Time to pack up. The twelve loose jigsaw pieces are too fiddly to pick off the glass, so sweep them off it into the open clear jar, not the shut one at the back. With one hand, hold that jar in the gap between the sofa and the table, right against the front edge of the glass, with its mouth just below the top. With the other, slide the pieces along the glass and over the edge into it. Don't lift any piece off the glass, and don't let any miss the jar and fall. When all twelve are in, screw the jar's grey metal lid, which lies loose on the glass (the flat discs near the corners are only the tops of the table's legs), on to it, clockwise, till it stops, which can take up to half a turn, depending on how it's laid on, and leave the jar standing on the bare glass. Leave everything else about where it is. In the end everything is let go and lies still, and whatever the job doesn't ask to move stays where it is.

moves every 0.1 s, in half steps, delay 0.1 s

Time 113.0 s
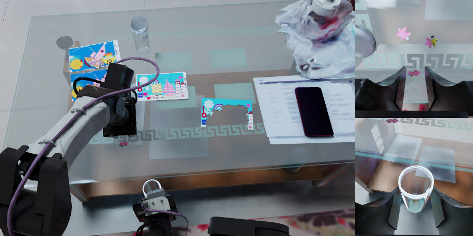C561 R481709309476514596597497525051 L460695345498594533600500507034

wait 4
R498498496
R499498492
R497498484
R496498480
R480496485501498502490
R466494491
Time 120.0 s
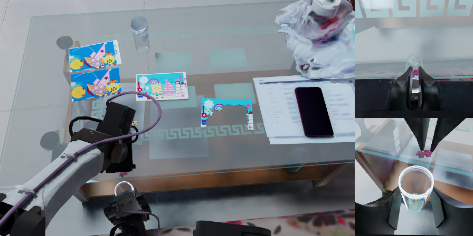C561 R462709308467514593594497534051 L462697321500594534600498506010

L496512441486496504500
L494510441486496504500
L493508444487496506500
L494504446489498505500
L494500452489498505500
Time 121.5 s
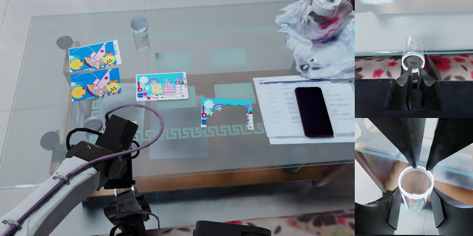C561 R462709308467514593594497534051 L463692311501595531600497506012

L478486570494496507507
L476496569492498508505
L476498571492498506500
L479498577493498505500
L478498579495498504505
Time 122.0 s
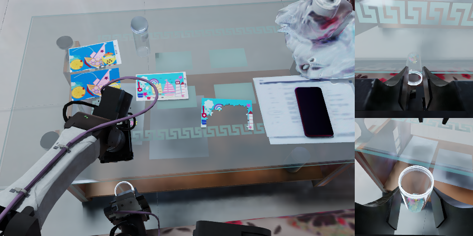C561 R462709308467514593594497534051 L461688327499594533599498511025

L478498579495498504505
L479500577493498505500
L478502579493496505505
L478506579493498503505
L476508571493498503500
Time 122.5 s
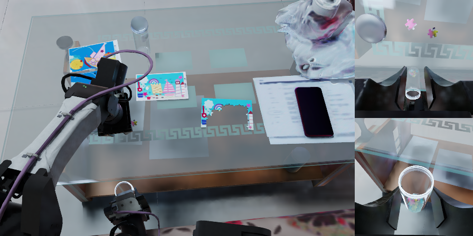C561 R462709308467514593594497534051 L459685344497593536599498514033

L475514568491498504500
L476518565489498505500
L482522543488500503500
L483528536488502503500
L482530530486502504500
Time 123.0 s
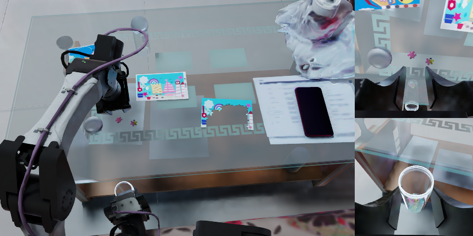C561 R462709308467514593594497534051 L456685359496593538599498516034

L485528531488502503500
L484534529490502502500
L484536518488502503500
L485536515488502503500
L489538509490502502500
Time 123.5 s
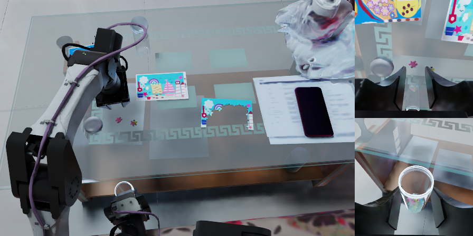C561 R462709308467514593594497534051 L455686365495593537599499516034

L489540500490502502500
L491544495490502502500
L491546493490500502500
L491552493490500502500
L492550497492500501500
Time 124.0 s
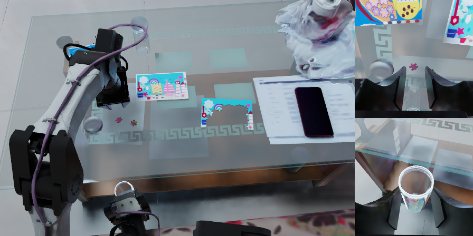C561 R462709308467514593594497534051 L454688365495594535599500516034

L493542503
L493536505
L492532506
L493532505
L493532505
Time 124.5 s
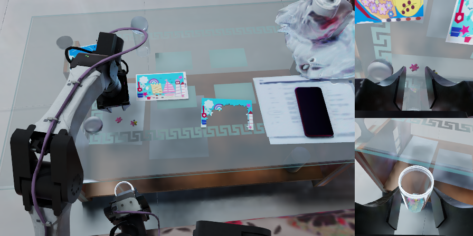C561 R462709308467514593594497534051 L454690364494594534599500516034

L493530505
L493530503
L494526501
L496516500
L500504500
